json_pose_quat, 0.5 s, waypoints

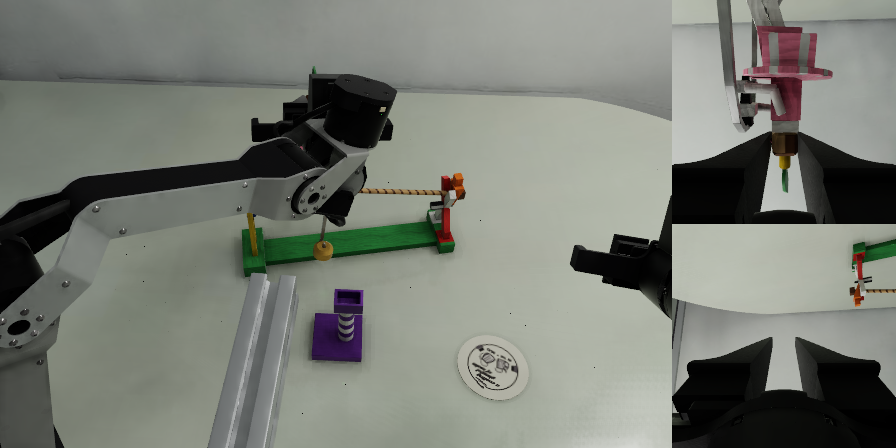R 259 -327 268, 81 -12 -57, 15 99 0, 22. L 453 39 298, 95 25 -20, -23 97 11, 20. Camera -122 -37 708, 66 5 -75, 8 -100 0
{"right": {"position": [0.259, -0.327, 0.268], "rotation": [0.460, 0.065, 0.885, -0.034], "gripper": 0.022}, "left": {"position": [0.453, 0.039, 0.298], "rotation": [0.621, -0.055, 0.773, 0.119], "gripper": 0.020}}

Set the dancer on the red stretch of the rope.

{"right": {"rotation": [0.460, 0.064, 0.885, -0.034]}, "left": {"position": [0.453, 0.040, 0.301], "rotation": [0.628, -0.065, 0.767, 0.112], "gripper": 0.000}}
